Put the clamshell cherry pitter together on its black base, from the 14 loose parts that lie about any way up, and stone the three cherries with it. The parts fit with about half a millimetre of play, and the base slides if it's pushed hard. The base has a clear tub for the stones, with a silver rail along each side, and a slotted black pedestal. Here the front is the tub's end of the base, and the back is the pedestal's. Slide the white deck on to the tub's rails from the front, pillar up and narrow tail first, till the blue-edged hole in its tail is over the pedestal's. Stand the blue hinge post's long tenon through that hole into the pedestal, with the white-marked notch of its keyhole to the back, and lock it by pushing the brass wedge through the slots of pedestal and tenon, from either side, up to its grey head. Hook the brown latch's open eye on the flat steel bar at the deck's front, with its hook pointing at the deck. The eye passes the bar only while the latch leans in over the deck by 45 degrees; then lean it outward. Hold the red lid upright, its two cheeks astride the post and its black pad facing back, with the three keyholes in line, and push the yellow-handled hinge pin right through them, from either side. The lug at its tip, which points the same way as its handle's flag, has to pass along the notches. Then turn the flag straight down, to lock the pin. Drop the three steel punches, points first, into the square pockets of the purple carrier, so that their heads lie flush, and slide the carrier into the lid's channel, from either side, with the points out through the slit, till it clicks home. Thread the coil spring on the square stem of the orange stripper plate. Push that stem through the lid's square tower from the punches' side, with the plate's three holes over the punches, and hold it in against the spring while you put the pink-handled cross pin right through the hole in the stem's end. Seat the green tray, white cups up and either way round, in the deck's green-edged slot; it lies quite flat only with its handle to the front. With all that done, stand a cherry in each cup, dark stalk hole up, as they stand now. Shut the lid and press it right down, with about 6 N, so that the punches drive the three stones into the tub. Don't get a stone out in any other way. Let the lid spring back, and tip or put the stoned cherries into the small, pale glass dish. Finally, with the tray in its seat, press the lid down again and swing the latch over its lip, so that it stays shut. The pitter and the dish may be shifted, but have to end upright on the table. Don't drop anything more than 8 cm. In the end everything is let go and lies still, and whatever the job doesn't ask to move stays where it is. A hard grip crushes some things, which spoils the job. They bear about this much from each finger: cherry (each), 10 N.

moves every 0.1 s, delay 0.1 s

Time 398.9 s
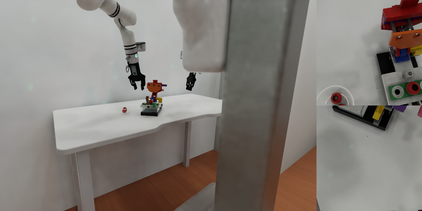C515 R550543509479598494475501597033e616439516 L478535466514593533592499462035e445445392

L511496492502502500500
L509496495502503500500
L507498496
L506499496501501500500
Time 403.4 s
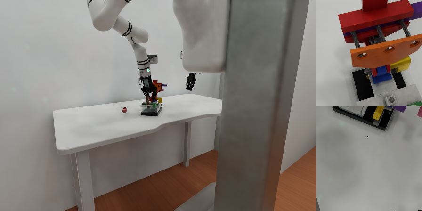C515 R550543509479598494475501597033e616439516 L490549474518592536590500456025e451458400

L468490504500496501500
L469496505500496501500
L466500506500497500500
L461501507500496500500
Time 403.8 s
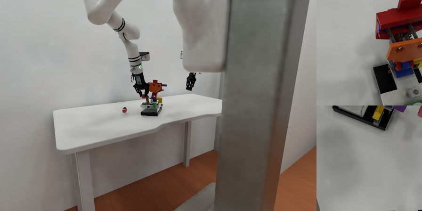C515 R550543509479598494475501597033e616439516 L479547476516592536591500459025e449454398

L463504506501495500500
L465507506501496500500
L465510505500496499500
L469512505500496499500
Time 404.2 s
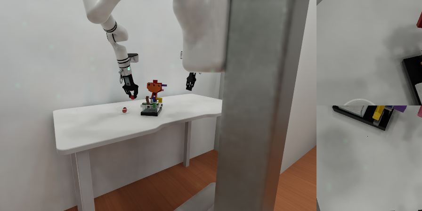C515 R550543509479598494475501597033e616439516 L462550479514592538593501463025e449454398

L475512505500496499500
L481511505500497499500
L486509504
L492506502
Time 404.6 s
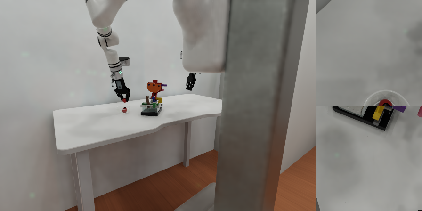C515 R550543509479598494475501597033e616439516 L452555480513592538594501466025e451457401

L493505502500498499500
L493505502
L494504502
L495503502
